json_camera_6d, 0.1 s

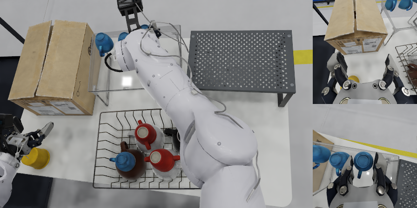R -36 -238 856, 1 -47 88, 97 -20 -11, 55. L -377 54 824, 22 -69 69, 97 8 -23, 106. Camera 887, -18 -37 -91
{"right": {"position": [-0.036, -0.238, 0.856], "rotation": [-0.231, -0.861, -0.453, 0.973, -0.201, -0.113], "gripper": 0.055}, "left": {"position": [-0.377, 0.054, 0.824], "rotation": [-0.099, -0.718, -0.688, 0.971, 0.082, -0.225], "gripper": 0.106}}

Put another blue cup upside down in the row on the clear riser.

{"right": {"position": [-0.034, -0.232, 0.871], "rotation": [-0.229, -0.863, -0.451, 0.973, -0.198, -0.115], "gripper": 0.032}, "left": {"position": [-0.377, 0.054, 0.824], "rotation": [-0.100, -0.718, -0.688, 0.971, 0.081, -0.226], "gripper": 0.106}}
